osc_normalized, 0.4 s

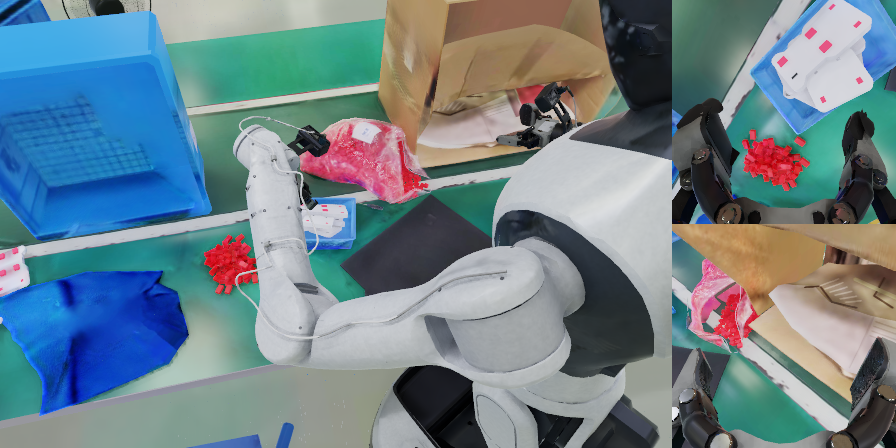R 358 -348 215, 94 24 -24, 25 -97 -1, 120. L 530 167 178, 26 -38 -89, -96 -19 -20, 95. Camera -57 514 976, 46 -37 -81, -62 -79 0

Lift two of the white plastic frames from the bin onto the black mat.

[0.000, 0.000, 0.000, 0.000, 0.000, 0.000, -1.00, -0.043, -0.111, -0.057, 0.179, 0.097, -0.390, -0.45]
